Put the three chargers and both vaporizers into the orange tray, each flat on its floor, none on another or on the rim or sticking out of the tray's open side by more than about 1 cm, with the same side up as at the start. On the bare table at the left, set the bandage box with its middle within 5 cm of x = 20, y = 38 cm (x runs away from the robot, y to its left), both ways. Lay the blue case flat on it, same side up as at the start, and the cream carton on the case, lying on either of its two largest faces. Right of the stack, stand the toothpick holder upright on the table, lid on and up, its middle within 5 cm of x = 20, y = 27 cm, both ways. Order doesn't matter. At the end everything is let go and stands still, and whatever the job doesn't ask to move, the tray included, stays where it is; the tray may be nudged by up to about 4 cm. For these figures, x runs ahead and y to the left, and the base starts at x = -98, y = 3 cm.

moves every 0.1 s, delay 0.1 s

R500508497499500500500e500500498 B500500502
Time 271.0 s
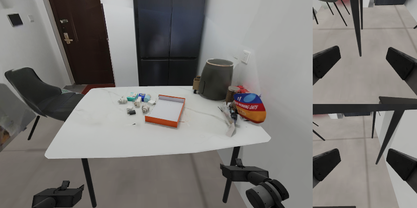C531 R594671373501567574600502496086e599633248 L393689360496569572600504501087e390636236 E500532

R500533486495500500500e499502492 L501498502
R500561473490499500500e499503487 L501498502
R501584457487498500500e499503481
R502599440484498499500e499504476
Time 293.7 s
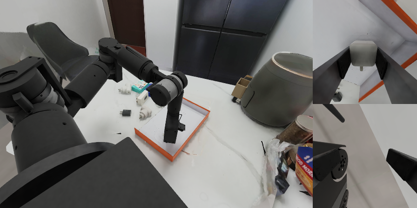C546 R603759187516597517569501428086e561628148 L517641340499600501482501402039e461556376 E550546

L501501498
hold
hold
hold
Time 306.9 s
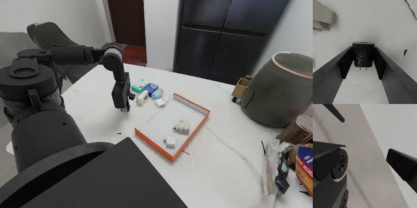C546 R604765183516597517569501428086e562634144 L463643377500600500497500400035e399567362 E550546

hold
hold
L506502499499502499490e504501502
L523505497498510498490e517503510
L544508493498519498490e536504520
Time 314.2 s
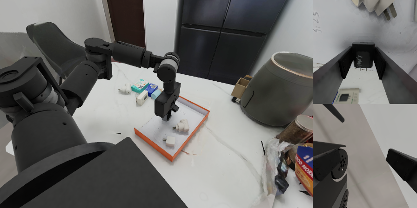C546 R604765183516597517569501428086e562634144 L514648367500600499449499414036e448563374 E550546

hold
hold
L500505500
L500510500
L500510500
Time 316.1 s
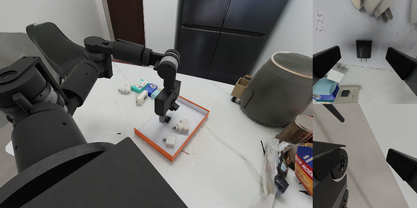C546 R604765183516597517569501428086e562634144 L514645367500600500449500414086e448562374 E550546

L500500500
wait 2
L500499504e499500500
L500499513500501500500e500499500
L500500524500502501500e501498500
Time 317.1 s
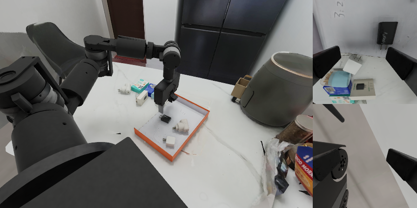C546 R604765183516597517569501428086e562634144 L514644381498600500446499416086e449561374 E550546

L489495547500503499500e500497500
L487494544e501498500
L486494539500502499500e502498500
L486494532e501498500
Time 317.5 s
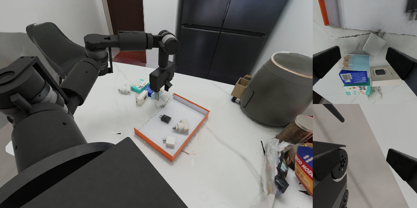C546 R604765183516597517569501428086e562634144 L509642402499600500441499419086e449560374 E550546

L489495524500501499500e501498500
L494497513e501499500
L498499504e500499500
hold
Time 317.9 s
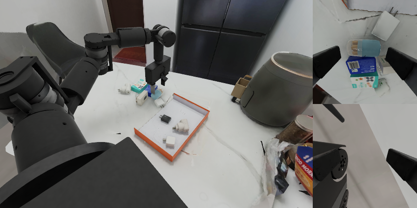C546 R604765183516597517569501428086e562634144 L504641412500600500440500420086e449559374 E550546

hold
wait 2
L499506501
L499512502
L499513502
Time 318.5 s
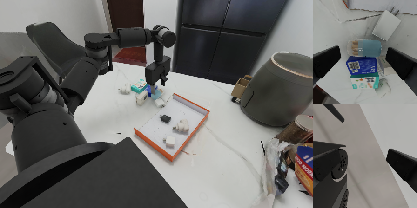C546 R604765183516597517569501428086e562634144 L504642413500600500439500420086e449559374 E550546

L499508501
L500508500
L500512500
L500510500
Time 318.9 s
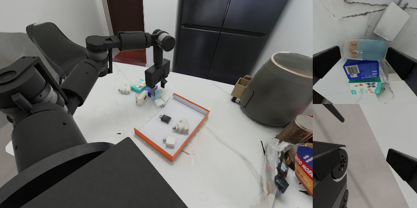C546 R604765183516597517569501428086e562634144 L504646413500600500439500420086e450561374 E550546

L500510500
L500513500
L500510500
L500504500500501500481
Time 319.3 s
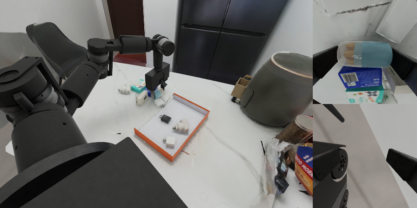C546 R604765183516597517569501428086e562634144 L503651413500600500440500420086e450563374 E550546

L500501500500501500481
L500500500500500500490
L500500500500500500490
L500500500500500500490
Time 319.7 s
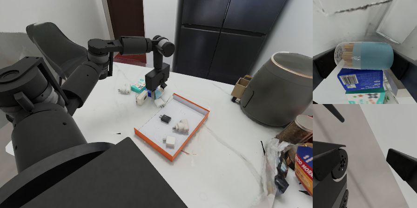C546 R604765183516597517569501428086e562634144 L504652413500600500439500421077e450564374 E550546

L499497497
L498494495
L497497493
L495501491
L494502490
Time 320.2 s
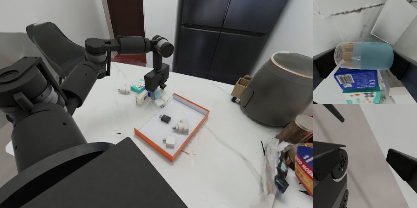C546 R604765183516597517569501428086e562634144 L503651411500600499439499421077e448563374 E550546

L495503490
L497501495500500500514
L499500499500500500510
hold
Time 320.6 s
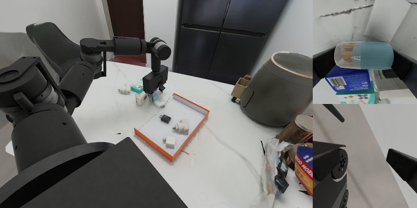C546 R604765183516597517569501428086e562634144 L501652407500600499439500421084e444563375 E550546

hold
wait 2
L500487500
L500474500
L501470500
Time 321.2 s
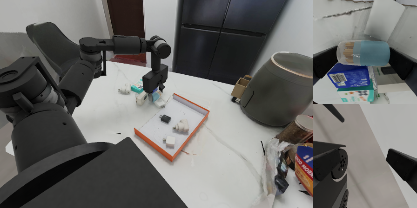C546 R604765183516597517569501428086e562634144 L501650407500600499439499421086e444563375 E550546

L501470500
L500475500500500500475
L500481500500500500475
L501490500500500500492
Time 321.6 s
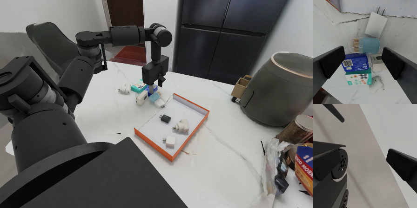C546 R604765183516597517569501428086e562634144 L501637407500600500439500421066e443558375 E550546

L500497500
hold
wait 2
L490500506500495500500e493500500
L462501520501483500500e473502500
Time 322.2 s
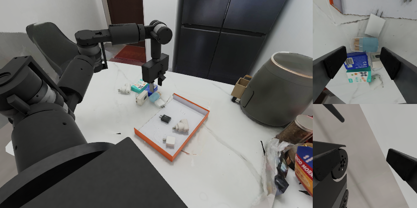C546 R604765183516597517569501428086e562634144 L500635407500600500440500420062e441557374 E550546

L431503531501469500500e452505498
L410505532500461500500e441507493
L405507524500460500500e440507487
L417508514500466500500e449507485
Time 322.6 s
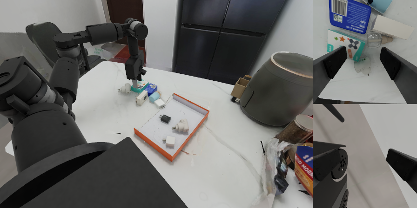C546 R604765183516597517569501428086e562634144 L474636418500600500477500403062e425559373 E550546

L446506506499478500500e468505488
L479502501499492500500e488502495
L497500500
hold
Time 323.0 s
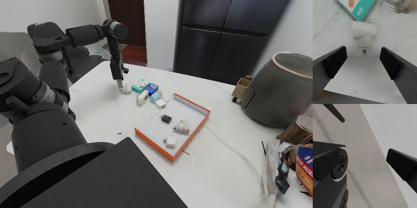C546 R603759186516597517569501428086e561628148 L451632426499600500511500401062e411554373 E550546

hold
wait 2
L501506500
L501512499
L501513499
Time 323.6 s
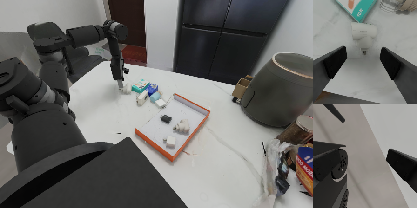C546 R604765183516597517569501428086e562634144 L451640422500600500511500401062e411561369 E550546

L501510499
L501511499
L500513500
L500513500
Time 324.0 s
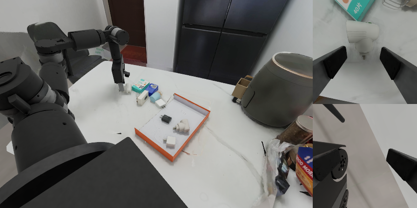C546 R604765183516597517569501428086e562634144 L451645421500600500511500401062e411562369 E550546

L500513500
L500514500
L500513500
L500507500500499500469
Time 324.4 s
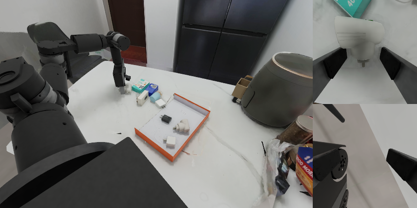C546 R604765183516597517569501428086e562634144 L451650421500600500511500401062e411563369 E550546

L500502500500499500469
L500500500500500500490
L500500500500500500491
L499500500500500500491
L500481500
L500463500
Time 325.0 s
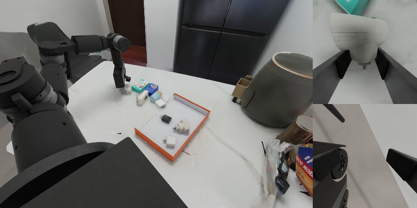C546 R604765183516597517569501428086e562634144 L451651421500600499511499401041e411563369 E550546

L500457501
L500456500
L500475500
L500495501
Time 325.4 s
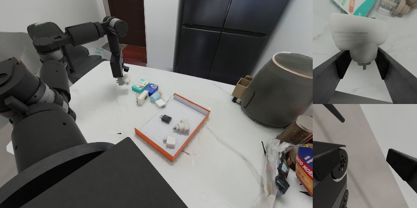C546 R604765183516597517569501428086e562634144 L451634421500600499512499401041e411560369 E550546

hold
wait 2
L507499499e502499501
L524498498501500500490e513498505
L546498496502499500490e526496509
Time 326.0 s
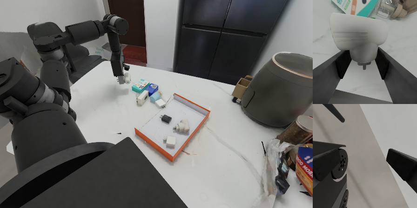C546 R604765183516597517569501428086e562634144 L454633421500600500512500401041e413559369 E550546

L565499489e539495512
L579500480501500501490e549495511
L586503470e556495509
L586506459500500500490e556497504
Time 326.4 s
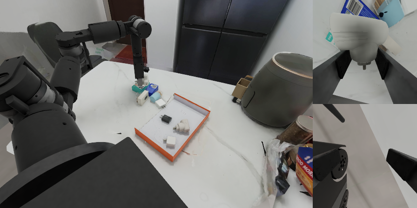C546 R604765183516597517569501428086e562634144 L483633415499600502515502401041e430558374 E550546

L582508451e555499499
L572509447499500499490e551501495
L558508449e543502493
L542507459499500500490e534502493
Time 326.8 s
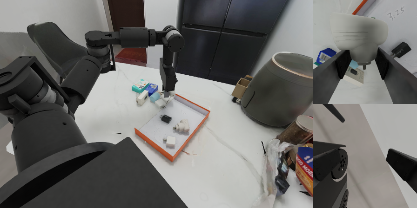C546 R604765183516597517569501428086e562634144 L517637394500600501516501401041e452557374 E550546

L524505475e521501495
L508502490e508501498
L501500498
hold
